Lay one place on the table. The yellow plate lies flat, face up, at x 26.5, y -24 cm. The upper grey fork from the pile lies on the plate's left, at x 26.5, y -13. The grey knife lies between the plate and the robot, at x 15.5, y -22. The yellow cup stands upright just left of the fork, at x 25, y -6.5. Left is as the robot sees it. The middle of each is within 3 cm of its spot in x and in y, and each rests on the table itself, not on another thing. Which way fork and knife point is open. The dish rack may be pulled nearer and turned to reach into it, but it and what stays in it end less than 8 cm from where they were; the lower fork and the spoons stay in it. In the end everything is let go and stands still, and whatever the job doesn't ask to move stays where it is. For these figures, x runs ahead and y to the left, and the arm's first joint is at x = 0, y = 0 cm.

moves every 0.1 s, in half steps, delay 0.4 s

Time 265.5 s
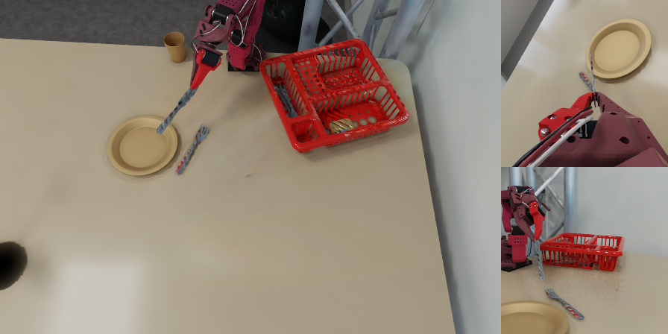C563 R472652373458562433460553575001

R476512516477530486500
R476514516477530486500
R476514518477530486500
R476516518477530486500
R476516518475530487500
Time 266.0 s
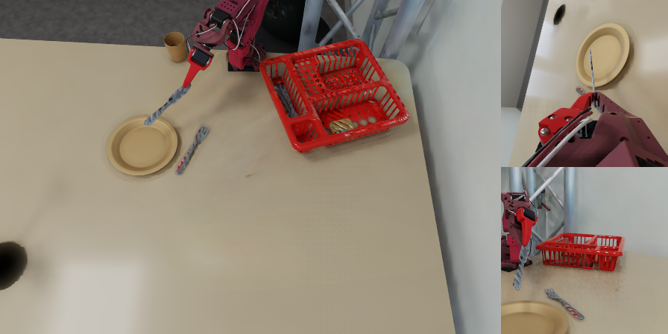C563 R465655377448556436489570571001

R477516520475528487500
R481518519477526488500
R485518517481522491500
R488514514485518492500
R492508509492510494500
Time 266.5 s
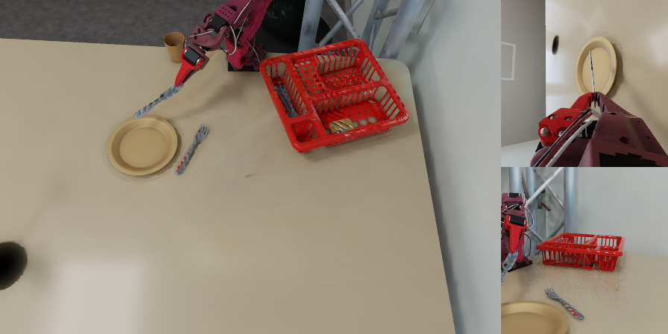C563 R459658381437549439514584553001

R494506506492508496500
R492508509488512495500
R491510511487514493500
R491510511488512495500
R492508509489510497500
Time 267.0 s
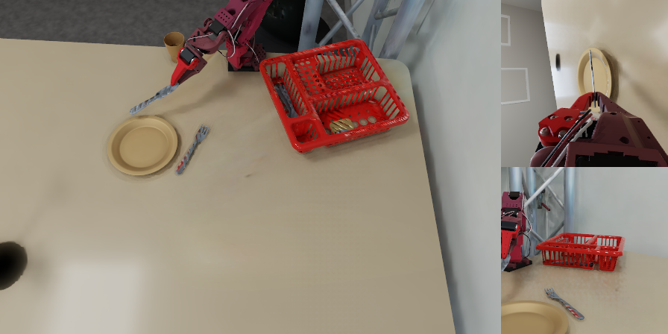C563 R456660384432545443526588539001

R497508505494506495500
R499504503
hold
hold
hold
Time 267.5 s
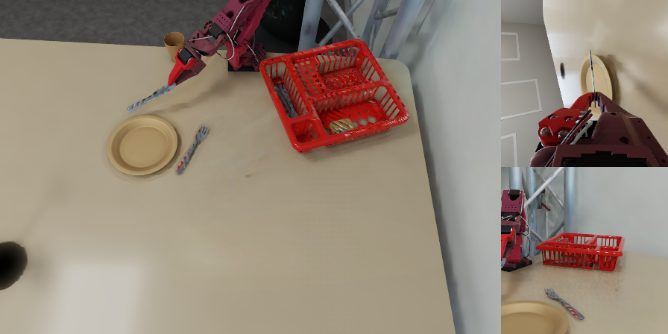C563 R454662386428542445532591527001

hold
hold
hold
hold
hold
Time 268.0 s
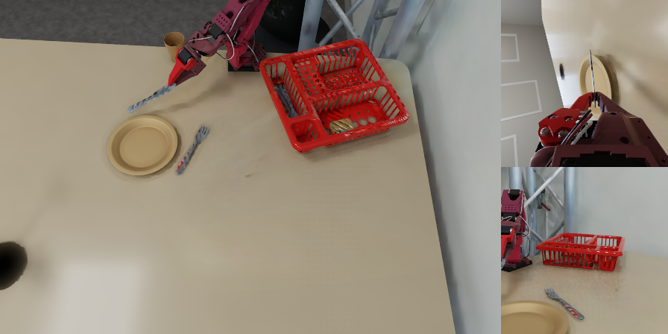C563 R454662386428542445533591527001

R500516500
R500532500
R503540503
R503536503
R506534505
R506532506
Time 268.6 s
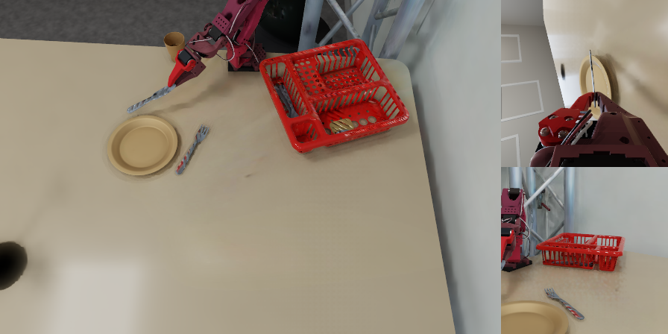C563 R453664386427541445532591526001

R506528506
R508532506
R508526506505500494500
R508526506506500494500
R508528504505500494500
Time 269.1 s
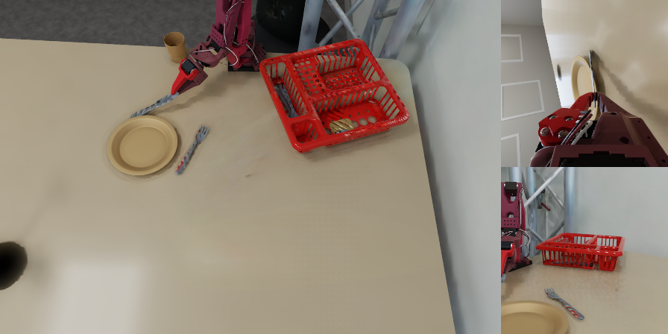C563 R454671387427538444530592524001

R508532506506500492500
R508530506508500491500
R508530506506500492499
R508530506506500492499
R508528506508500491499
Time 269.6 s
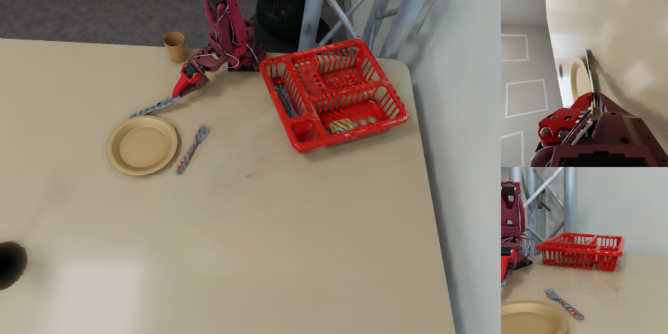C563 R454674387426535443527594522001

R508520506506500492499
R508518506506500492499
R508516506508500491499
R506516506508500491499
R506516506506500492499
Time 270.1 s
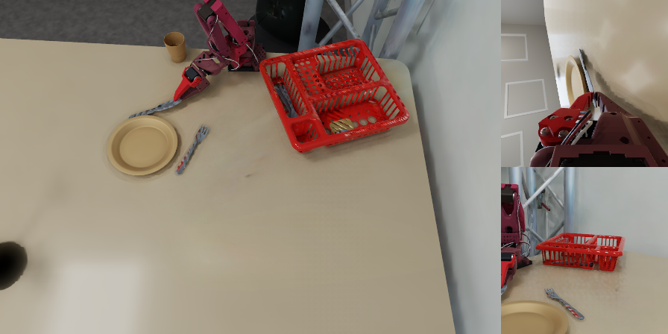C563 R454677387426535443527594522002

R508516504506500492499
R506514505506500494499
R505510503505500494499
R503508503
R503506503
R503504501
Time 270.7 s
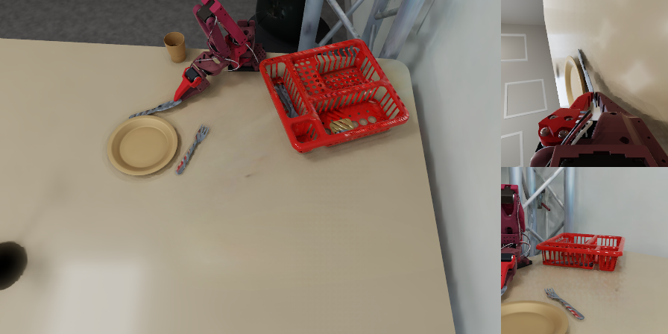C563 R454678387426535443528593522002

hold
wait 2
R501502502500500500514
R500500500500500500513
R494488495495500506508
R495490497
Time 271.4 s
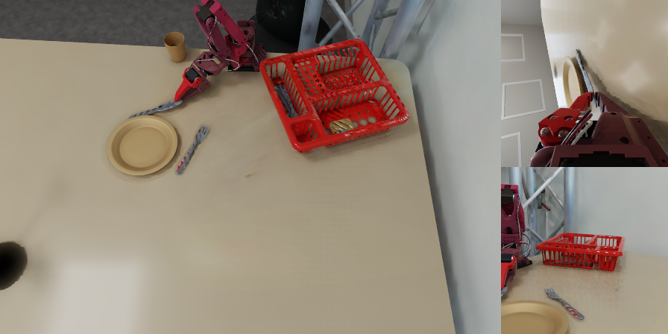C563 R454678387426537443529593523003

R497492497
R497492497
R497494497
R505494503505500496507
R514496510511500488507
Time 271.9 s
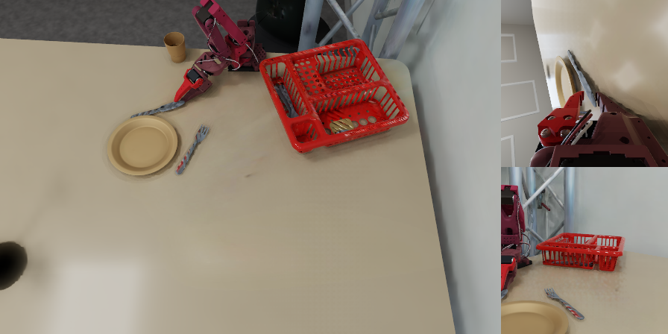C563 R456681388428542445533591526013

R516498512512500484507
R511498507510500486500
R508496506509500489500
R508496504509500489500
R507492502507500489500
R504488501506500492500
R503486501506500494500
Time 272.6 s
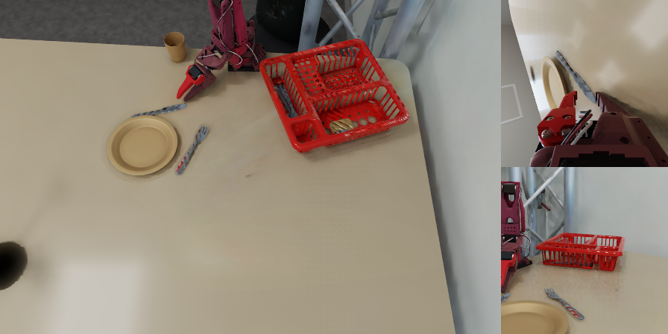C563 R459681391434557450545582535022

R500482500506500494500
R497478499505500494500
R497474497505500494500
R496472499507500489500
R496468499509502489500
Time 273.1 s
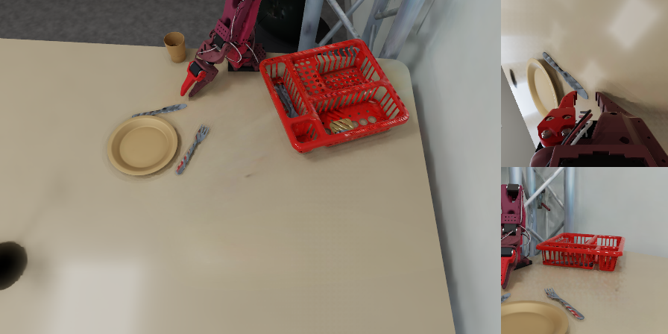C563 R462681393443570458556571542022

R495476497
R494486495
R495492497
R495492497
R495492497
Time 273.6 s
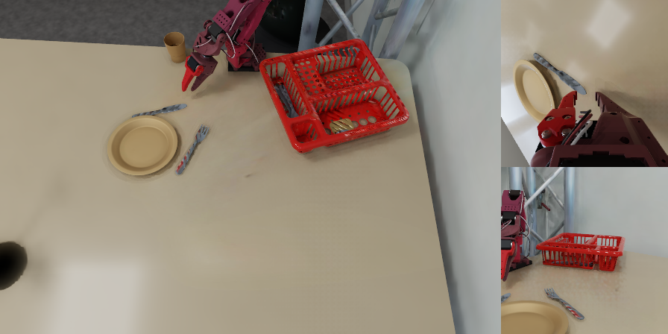C563 R463678395452581465565559548022

R495492497
R497494497
R497496499
hold
hold
hold
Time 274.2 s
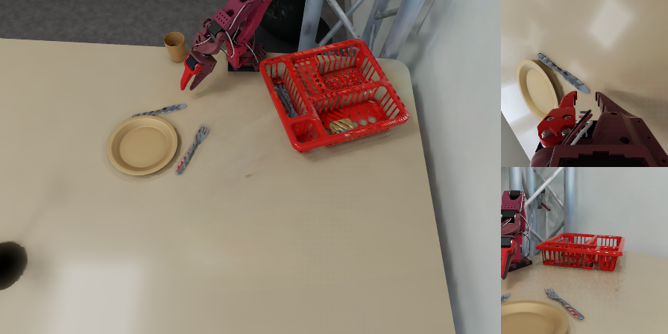C563 R462676394451580465564560548022

hold
R495486516509510489500
R489472531514518479500
R484464536514524477500
R489464537515524474500
R490468541513524475500
R488470542511526476500
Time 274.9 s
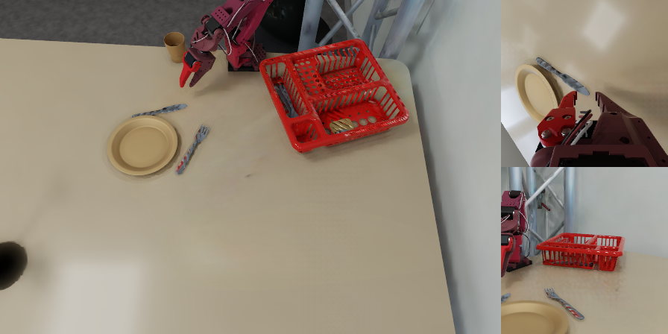C563 R462674396454583470569555546022

R491480545509530476500
R490484547507532477500
R493492552506534479500
R493498552505534482500
R497504549503532484500
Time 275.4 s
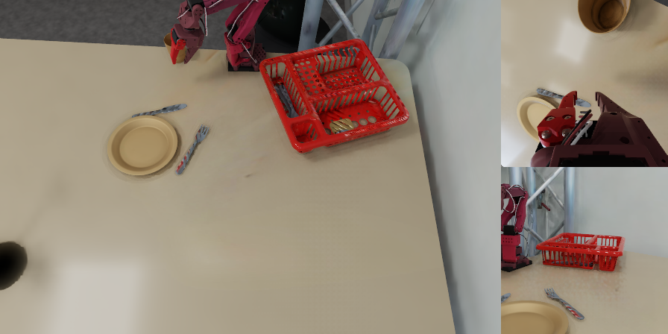C563 R459665407469595490589533532022

R499504542500526487500
R502504533501520489500
R502504518500512494500
R500504515500510494500
R504504518500512494500
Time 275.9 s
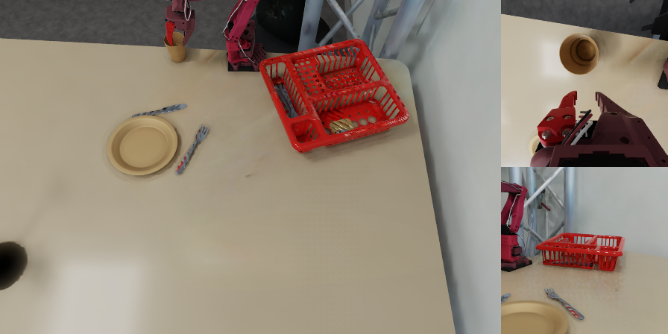C563 R457663420483599500598517505022

R504502518500512494500
R502502514500510494500
R502504514500510494500
R502504514500508494500
R502502514499508496500
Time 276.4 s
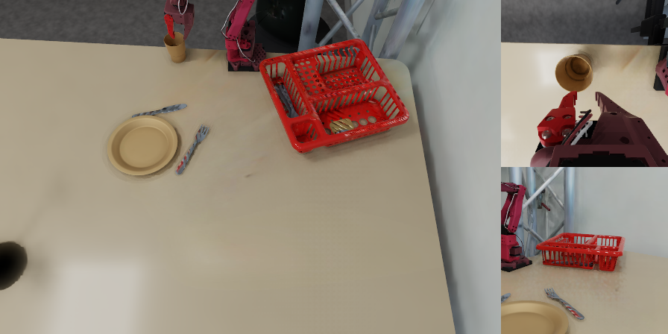C563 R458664426489599502599511492022

R500502508499506498500
hold
hold
hold
R500526500
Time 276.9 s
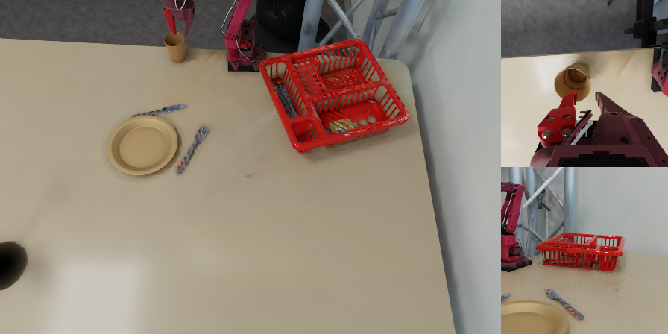C563 R458664429492600502598508484022

R498548501
R496546501499500498494
R494534500499500498494
R496518501499500498479
R500508500499500498482
R500504500500500500492
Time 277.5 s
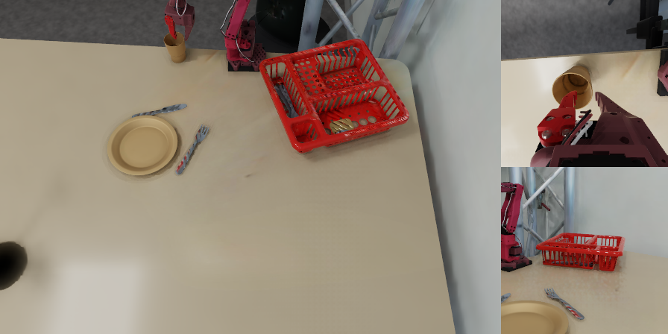C563 R458668429492600502598508484022

hold
hold
hold
hold
hold
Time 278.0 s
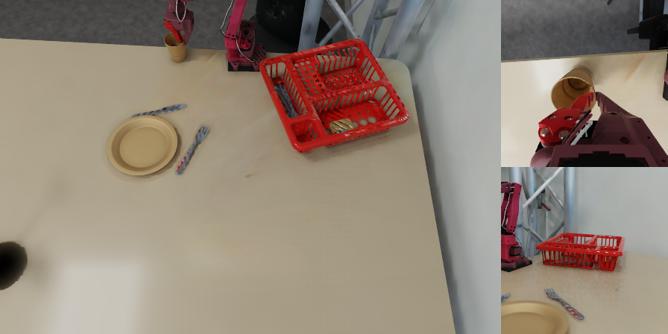C563 R457672430493600502598507484002

R500480500
R502460499
R502446499
R498444501
R496464501
R499488503
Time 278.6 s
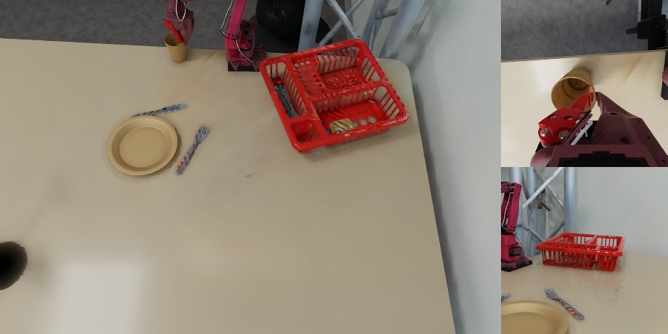C563 R457671430495600502599505484002

R501496502
R500496500
R502496499
R502496499
R500496500
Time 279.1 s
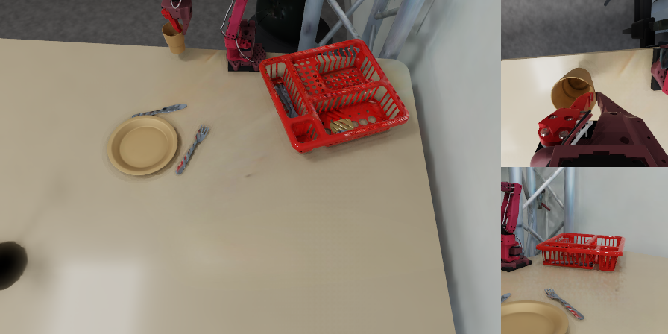C563 R457664430495600502598505483002

hold
hold
hold
hold
R493498477501486502499
R483498453501470502499
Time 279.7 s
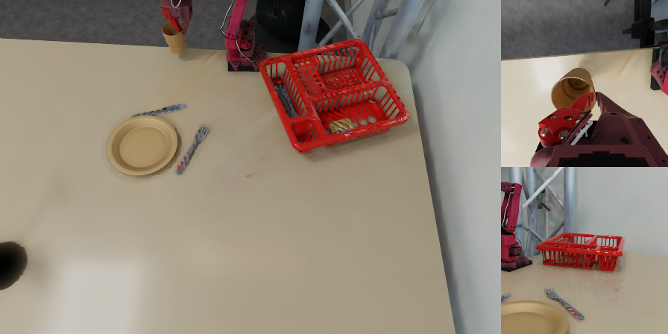C563 R457663430495600502598505483002

R482498436501460502499
R486500435501460502499
R492500435500462500499
R494500435500462500499
R500500433501462502499
R506500431500462500499
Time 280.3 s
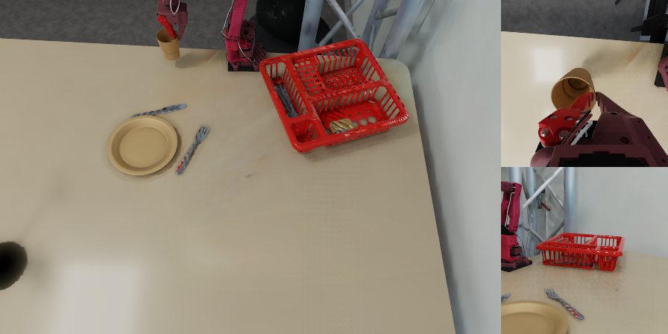C563 R455662421492600501600508502002

R511500429500460500499
R516502432500462500499
R523502432500462500499
R525504431500462500499
R531504432501460497499
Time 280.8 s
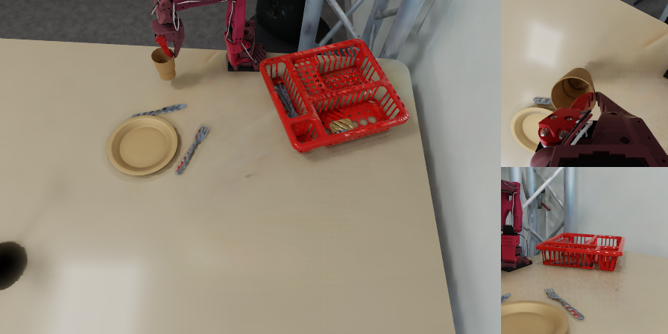C563 R454661405490599497593510535002

R536506434501462497499
R543506436501462497499
R546506439501462497499
R528504464502476499499
R532506467502476499499
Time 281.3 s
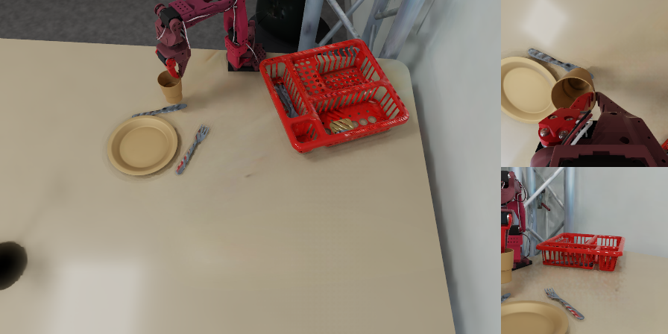C563 R460662388492599494576510564002

R545506456502468499499
R537506465502476499499
R538506469504478499499
R549506463504470499499
R543506470502476499499
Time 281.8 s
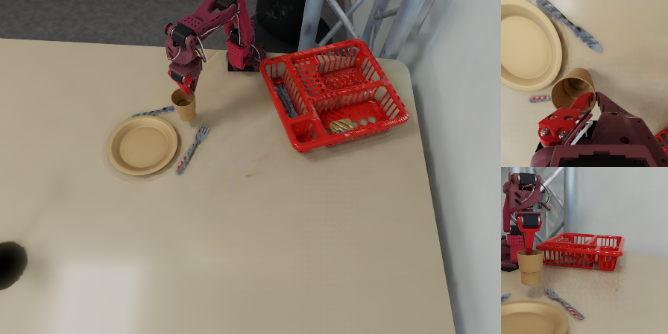C563 R469663376494600493557509582002

R534514481502482499499
R533522483502484499499
R530524482502484499499
R523520486502488499499
R518518490502492499499
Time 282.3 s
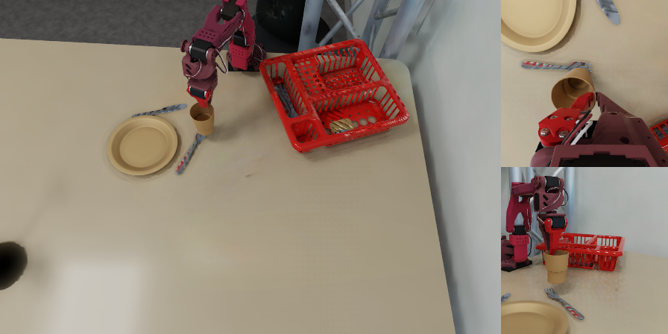C563 R478663368496600493539508592002

R515520493502494499499
R513518494
R511516494500494500499
R511518494500494500499
R511518494
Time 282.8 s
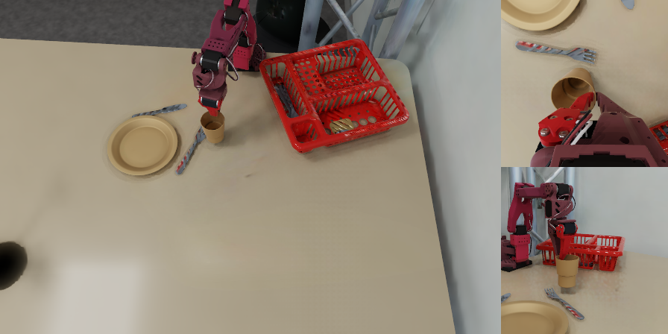C563 R483667365497600494530507595002

R511514496502496499499
R508508498
R506506498
R506506498
R505504496
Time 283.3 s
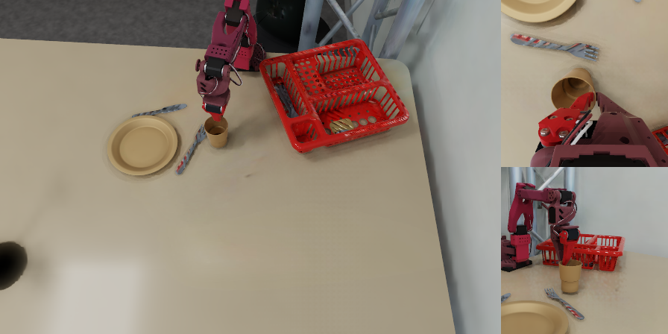C563 R485670364497600494527507596002

R505504496
R504504499
hold
hold
hold
hold
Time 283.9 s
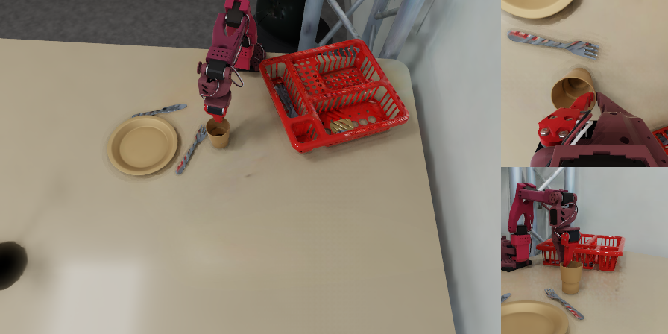C563 R485671364497600495526506596002

R500500500498500501515
R500498500498500501515
R500500500500500500512
hold
hold
hold
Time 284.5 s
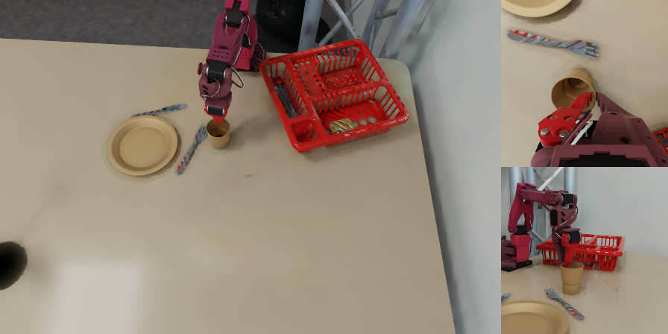C563 R485672364497600495526506596008

hold
R500484500498500501500
R501468502496500501500
R501460504494500502500
R501458502492500502500
R499474503
R498492501
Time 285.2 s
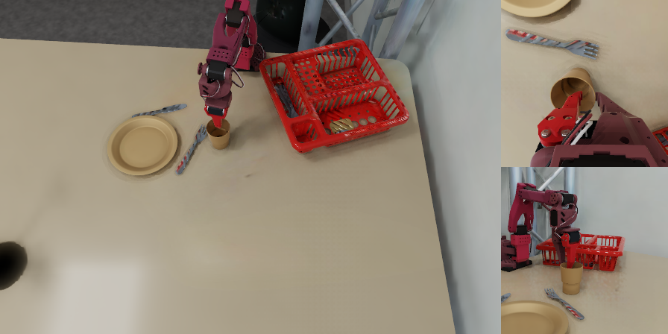C563 R485671364497600495526506596015

hold
hold
R520496504500484500500
R540494508501468502500
R548494512501460502505
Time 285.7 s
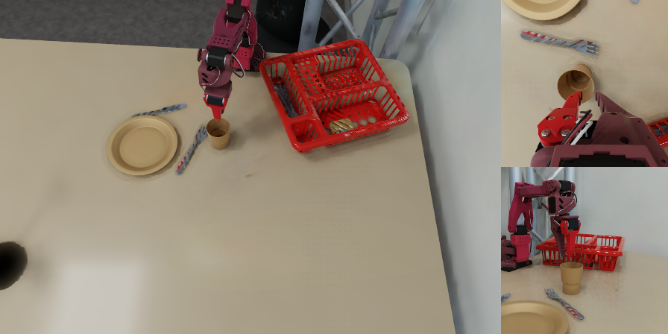C563 R486665364496600491526510596015

R544496513499462503505
R544496513499462503506
R544496513499462503500
R541496516497462503505
R540498519497462503500
R540498519499462503500
